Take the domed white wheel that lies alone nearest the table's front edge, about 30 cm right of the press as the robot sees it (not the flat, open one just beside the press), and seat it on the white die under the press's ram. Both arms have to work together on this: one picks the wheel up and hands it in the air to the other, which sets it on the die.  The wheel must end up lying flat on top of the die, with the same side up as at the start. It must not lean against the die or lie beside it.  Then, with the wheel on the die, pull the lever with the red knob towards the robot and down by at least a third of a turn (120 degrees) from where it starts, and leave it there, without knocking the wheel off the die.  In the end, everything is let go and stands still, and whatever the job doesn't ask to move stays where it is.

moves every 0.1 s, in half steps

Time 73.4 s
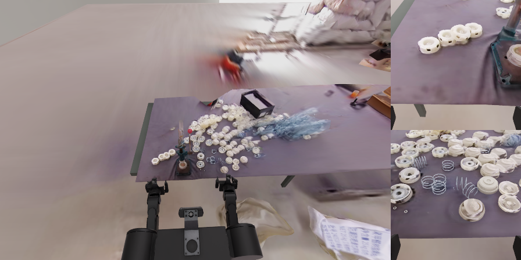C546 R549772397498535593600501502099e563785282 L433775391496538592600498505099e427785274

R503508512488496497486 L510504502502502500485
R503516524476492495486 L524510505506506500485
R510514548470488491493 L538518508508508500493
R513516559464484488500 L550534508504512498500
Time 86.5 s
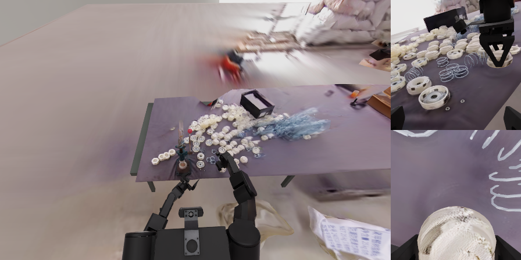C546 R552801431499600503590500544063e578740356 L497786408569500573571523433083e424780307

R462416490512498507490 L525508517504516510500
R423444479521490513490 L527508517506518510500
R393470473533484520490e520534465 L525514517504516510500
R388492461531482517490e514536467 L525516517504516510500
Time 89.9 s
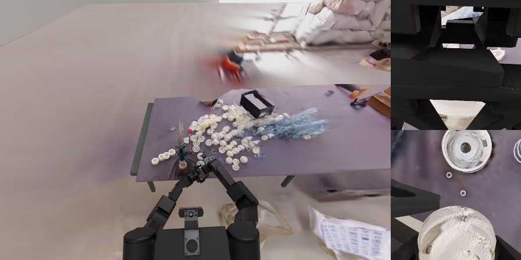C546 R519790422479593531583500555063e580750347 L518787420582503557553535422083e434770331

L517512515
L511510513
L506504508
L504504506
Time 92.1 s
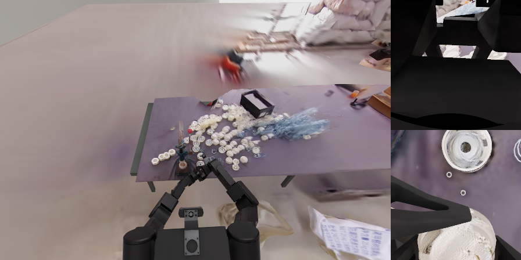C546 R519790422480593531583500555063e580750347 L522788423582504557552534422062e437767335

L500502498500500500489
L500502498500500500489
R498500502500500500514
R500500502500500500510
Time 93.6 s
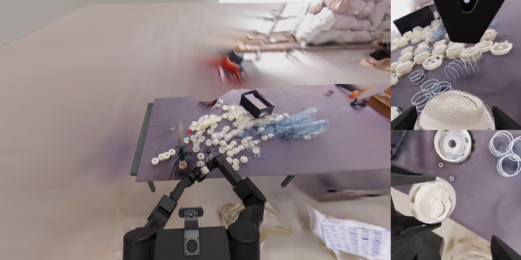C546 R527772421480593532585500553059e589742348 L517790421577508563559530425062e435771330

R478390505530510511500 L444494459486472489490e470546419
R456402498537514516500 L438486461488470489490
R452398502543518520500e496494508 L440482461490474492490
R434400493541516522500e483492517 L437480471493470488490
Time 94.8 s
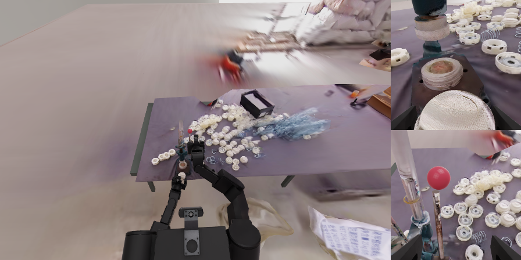C546 R494714433492530595600501508059e558736364 L471792412520515597598507479062e431784295

R438472541514514499500 L476488493498482490490
R475490525506510498500 L492488496500490494490
R493500514 L508488496502498494490e504500498
R500500506 L514490495e504500500
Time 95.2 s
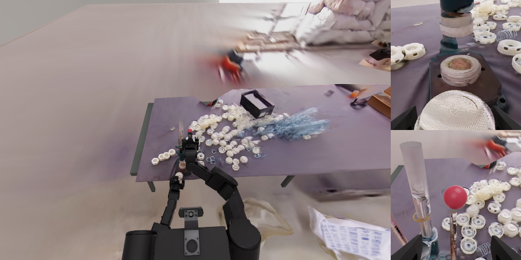C546 R489712437497526597600501503059e550733367 L467792412513515598599505486062e432785293

R500498504 L516492495
R500498504 L510490496
R500498504 L510490498
R498496502 L508494496
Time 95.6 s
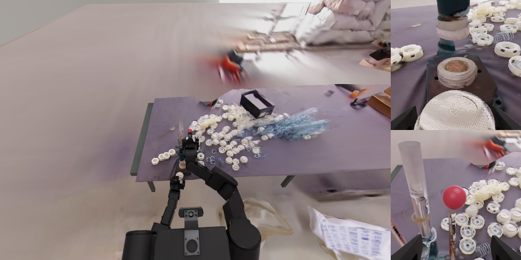C546 R489712437498526597600500502059e550733367 L467791412514515598599504486062e432785293

R498496502 L506498496
L506500496
L506500498
L506498500
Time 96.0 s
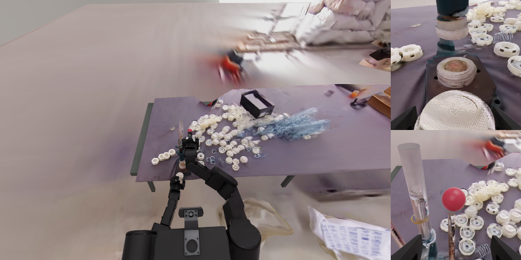C546 R489711437498526597600500502059e550733367 L468791412514515598599504485062e432785293

L504498500
L504498500
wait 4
L505500530
L511500561
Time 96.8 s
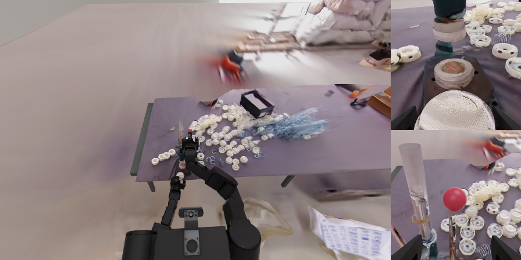C546 R489711437498526597600500502059e549733367 L469791413514514598599504485062e433785295

L509502566
L505500572
L503512572
L505516574
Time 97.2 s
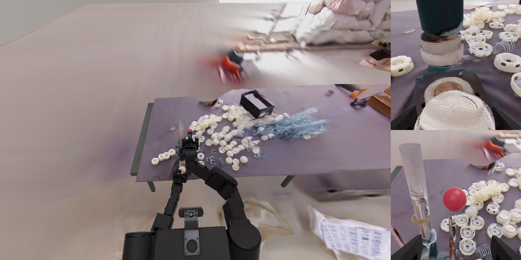C546 R489711437498526597600500502059e549733367 L472790426515513598599504484062e436782307

L503508566e499474570
L498510554e493476560
L496512544498500506490
L490514538498498506490
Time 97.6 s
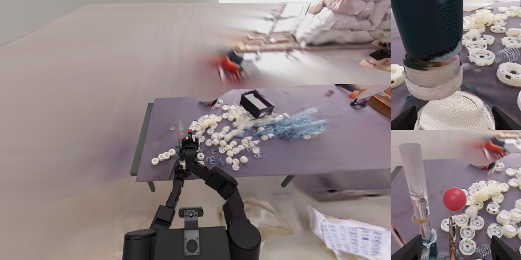C546 R489711437498526597600500502059e549733367 L474790435515513598599503485062e437778317

L491512532
L495510528
L499506524
L497508524e493484530
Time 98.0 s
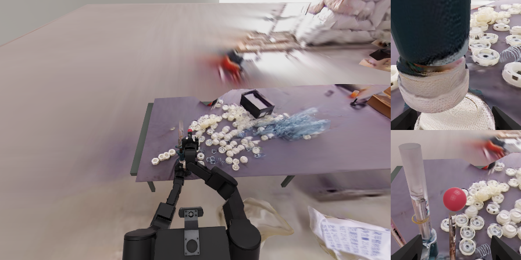C546 R489711437498526597600500502059e549733367 L474791438514513598599503485062e437777320

L495506520e489484528
L491510516
L479516513
L477518511
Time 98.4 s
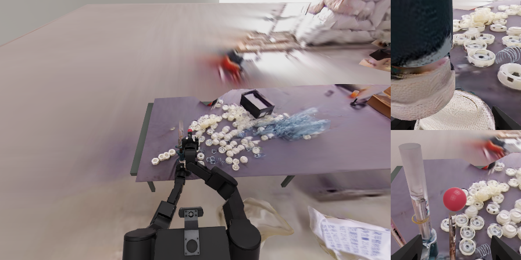C546 R489711437498526597600500502059e549733367 L476793439515513598599503484062e437775323

L479510511
L481502511
L481502511
L482502507
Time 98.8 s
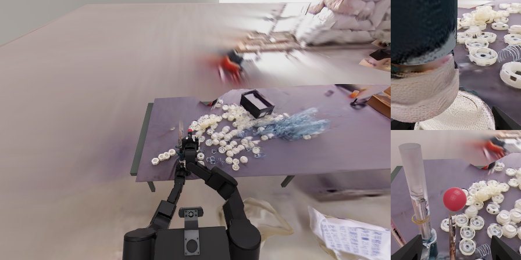C546 R489711437498526597600500502059e549733367 L475793440515514598599504484062e437775324

L484504505
L488504503
L494502502
hold
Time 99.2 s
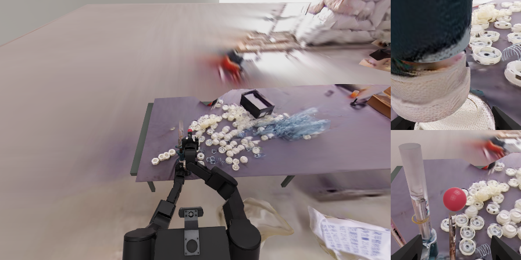C546 R489711437498526597600500502059e549733367 L474793441514514598599504485062e436775324

hold
L498500500500500500523
L498500500500500500523
L498500500500500500516
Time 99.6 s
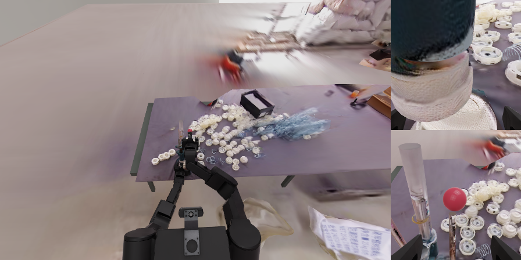C546 R489711437498526597600500502059e549733367 L474793441514514598599504485082e436775324

hold
hold
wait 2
R499504512 L499496484
R497510526 L495492468
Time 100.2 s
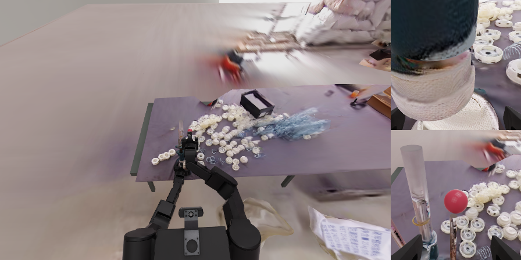C546 R488711439497524597600500503059e549733367 L473793440514515598599505485083e436775322

R498520544 L492484446
R502522554 L495492426
R507522560 L490490413
R507520560 L484482407
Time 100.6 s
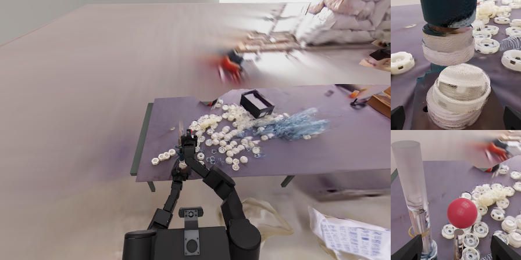C546 R486715449496524597600499504059e546733367 L470793427514516598599504486083e430780311

R507516556 L466472416504514498500
R508516552 L453470424504528494500
R510514542 L427468437506532496500
R511510533 L416472444506530498500
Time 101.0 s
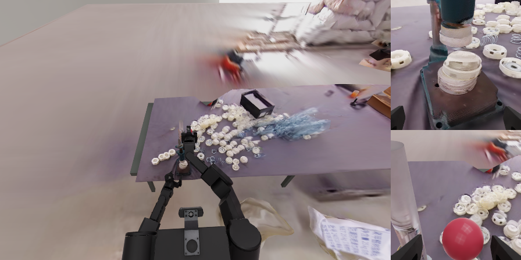C546 R486718457497525597600499503059e543731368 L463789415532514594595500468083e415780299

R507506522 L434480455504522500500
R505504518 L456486464502516500500
R504500510 L487492475500510498500
R506498504e506490504 L499498486
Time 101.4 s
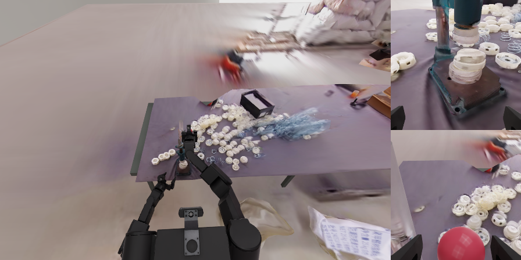C546 R487719460498525597600499503059e541730368 L452786409543513589590500456083e401775295

R504496502e508492504 L506498490
R504494502 L508500490
R506498502 L508500490
R508502502 L506500490
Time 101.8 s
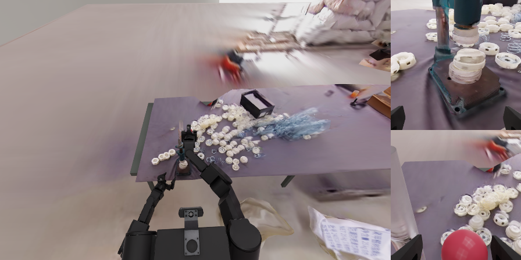C546 R486718460497526597600500503059e541729369 L452786409543513589590500456083e401775294

R506502500 L506500492
R506502500 L504498496
R506502502 L504498498
R504500500
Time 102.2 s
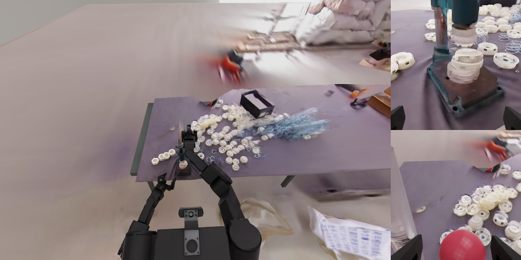C546 R486718460497526597600500503059e541729369 L452786408544513589590500456083e401775294

hold
hold
hold
hold
R502500498500498500486
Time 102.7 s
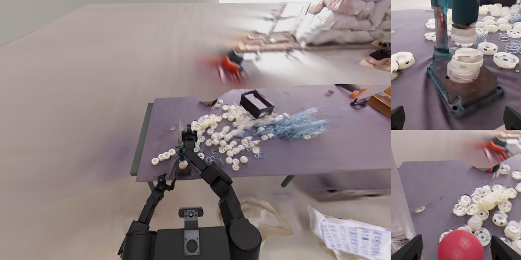C546 R487718460497525597600500503056e542729369 L452786408544513589590500456083e401775294

R504498498500498500486
R504498498500500502471
R496498496500498502479
R496498496500500502489
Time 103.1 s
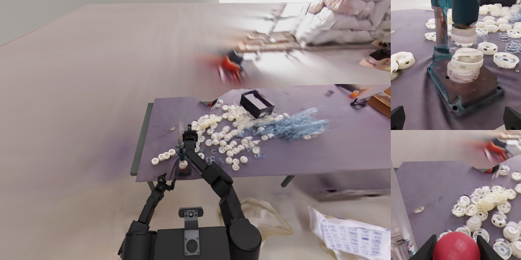C546 R488718460497525597600499503034e543729369 L452786408544513589590500456083e401775294

R498498498500500502490
R498498498500500502490
R496498498
R497494480
R498490464
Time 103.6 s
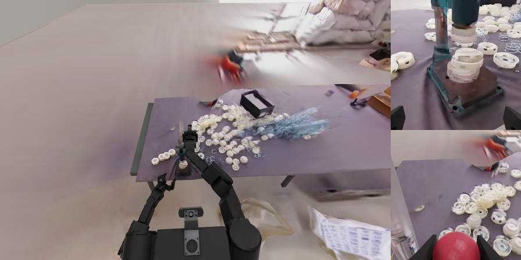C546 R488718459498527596600500502034e543729369 L452786408544513589590500456083e401775294

R499484440
R500482422
R498492404504494500490
R499498396504494500490
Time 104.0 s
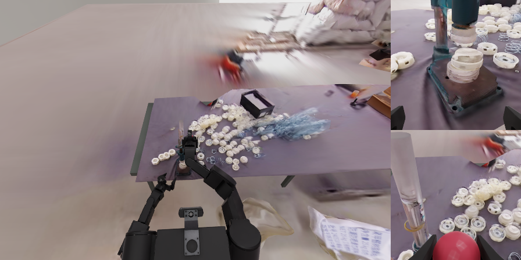C546 R488717443499527596600500501034e548733367 L452786408544513589590500456083e401775294

R499512394506496500490
R499522396506496500490
R498536400502494500490
R498546404502494500490
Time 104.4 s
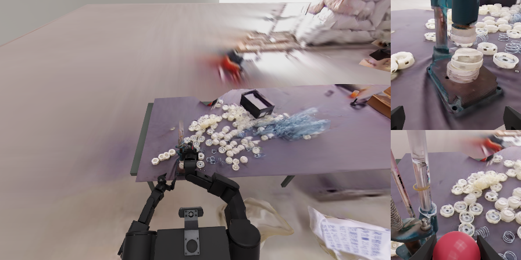C546 R489723423499525597600500501034e553741362 L452786408544513589590500456083e401775294

R498558410
R498568414
R499580424e505590432
R499588432e504594422
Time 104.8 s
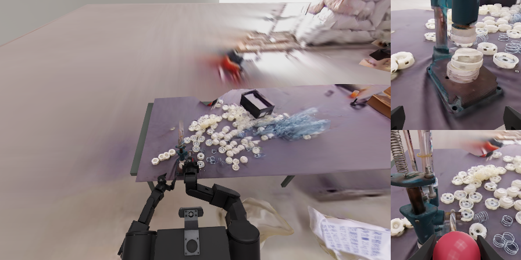C546 R489736409498523597600499502034e554753353 L452786408544513589590500456083e401775294

R499604440494498502490
R498606454
R500616466
R499632474492498496490e507560424
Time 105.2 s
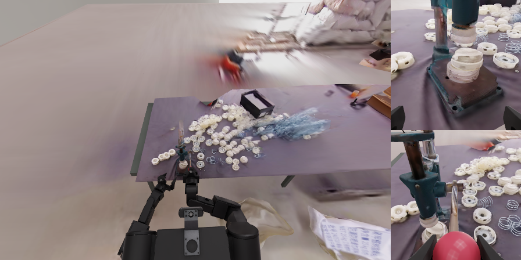C546 R490751402496519598600503503034e556765342 L452786408544513589590500456083e401775294

R499644488490498494490e502560420
R502658500484502493490
R505634518488504489490
R505612526490504492490
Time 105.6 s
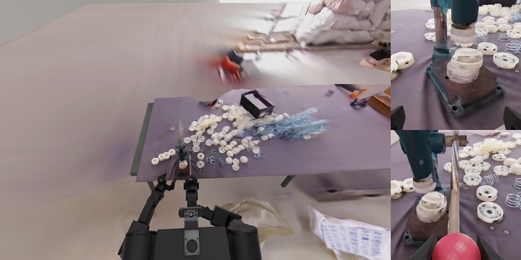C546 R489774402495522597600502505034e556773330 L452786408544513589590500456083e401775294

R505584528494504494490
R505562524494504496490
R505538516494504496490
R506524510496504496490
